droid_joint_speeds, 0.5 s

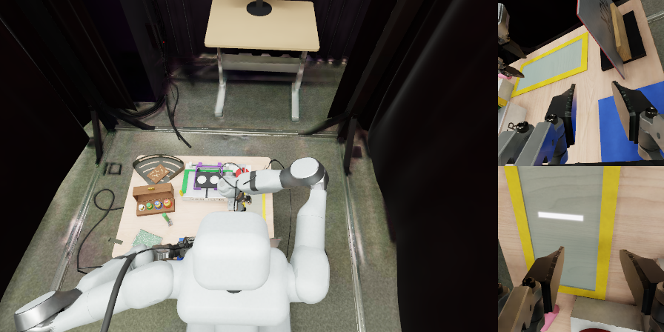R joints 31 82 -92 92 -11 4 -70, 428 -16 75, 18 -20 -96, -2 98 -20, 49. L joints -49 21 136 -122 5 -29 14, 209 141 128, 35 -81 -47, -87 -10 -48, 29. Camera -104 -27 1366, 51 0 -86, 3 -100 2

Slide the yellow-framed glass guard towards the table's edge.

[-0.23, 0.02, 0.01, -0.15, -0.18, 0.00, 0.03, 0.50, 0.25, 0.51, 0.08, 0.04, 0.87, 0.02, -0.58, 0.70]
